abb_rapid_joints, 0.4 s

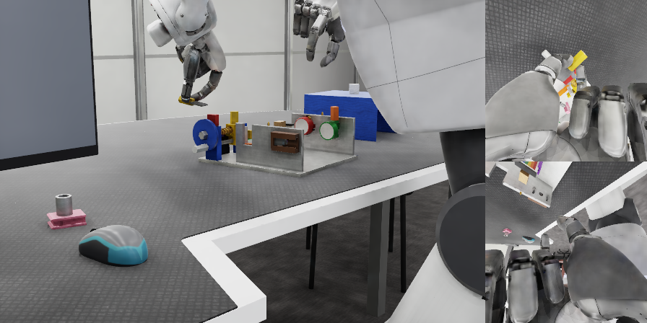R joints 139 -32 -65 115 -100 -40 24, 300 -38 216, 2 33 -94, -8 -94 -33, 30, tips -52 -77 196, -49 -115 196, -28 -79 94, -8 -80 88, 11 -86 81. L joints 129 -13 -76 90 -117 -34 -10, 509 114 135, 49 13 -86, 29 -96 2, 10, tips -45 89 186, -45 110 188, -26 85 90, -5 87 85, 13 92 75. Camera -397 926 251, 67 -72 -20, -73 -68 0
T_ROB_R: MoveAbsJ [138.6,-31.5,-64.8,115.3,-100.2,-40.0,24.5], vmax, fine, tool0;
T_ROB_R: g_MoveTo 29.9;
T_ROB_R: Set_thumb [-52.1,-77.2,196.0];
T_ROB_R: Set_index [-49.2,-114.9,196.0];
T_ROB_R: Set_middle [-28.1,-78.8,94.2];
T_ROB_R: Set_ring [-7.5,-80.3,88.3];
T_ROB_R: Set_little [11.3,-86.3,80.9];
T_ROB_L: MoveAbsJ [129.1,-13.2,-76.0,90.3,-117.2,-34.4,-9.5], vmax, fine, tool0;
T_ROB_L: g_MoveTo 10.4;
T_ROB_L: Set_thumb [-44.7,89.1,186.4];
T_ROB_L: Set_index [-45.1,109.7,188.4];
T_ROB_L: Set_middle [-26.5,84.6,90.3];
T_ROB_L: Set_ring [-5.0,87.1,84.7];
T_ROB_L: Set_little [12.7,92.3,75.1];

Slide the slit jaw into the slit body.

T_ROB_R: MoveAbsJ [138.2,-33.5,-65.3,115.3,-98.3,-40.2,24.4], vmax, fine, tool0;
T_ROB_R: g_MoveTo 30.6;
T_ROB_R: Set_thumb [-51.9,-77.8,195.8];
T_ROB_R: Set_index [-49.0,-114.2,195.8];
T_ROB_R: Set_middle [-28.1,-78.7,94.4];
T_ROB_L: MoveAbsJ [131.6,-12.9,-75.5,93.3,-119.0,-35.2,-9.9], vmax, fine, tool0;
T_ROB_L: g_MoveTo 0.0;
